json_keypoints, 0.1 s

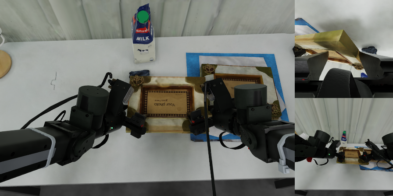R 408 -131 94, 50 46 -73, -43 87 25, 67. L 401 49 98, 51 -51 -69, 49 83 -25, 67. Camera 152 -5 702, 44 3 -90, 3 -100 -2
{"right": {"points": [348.4, -186.5, 182.5, 427.1, -169.2, 83.4, 389.7, -93.6, 105.2]}, "left": {"points": [339.3, 110.6, 180.8, 422.5, 85.4, 87.3, 379.7, 13.1, 109.1]}}

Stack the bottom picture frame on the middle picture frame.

{"right": {"points": [359.2, -204.2, 189.6, 433.4, -166.0, 93.3, 387.6, -99.8, 122.3]}, "left": {"points": [348.6, 66.6, 188.0, 425.3, 16.0, 99.8, 370.6, -43.1, 127.2]}}
